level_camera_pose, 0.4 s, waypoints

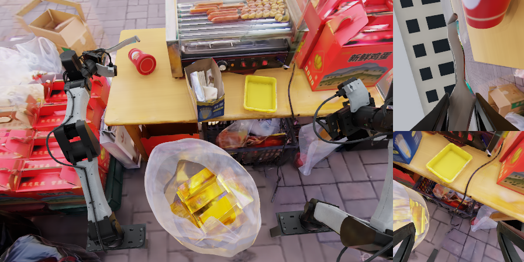R 388 576 374, -26 72 64, 88 -10 47, 97. L -424 704 775, 27 19 94, -21 97 -14, 31. Camera 816, -2 88 48, 100 2 0
R597644344474572564588490547097 L394676444527519594479597486031

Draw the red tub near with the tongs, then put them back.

R597644343475573564588490546098 L395675444529516594479597490000
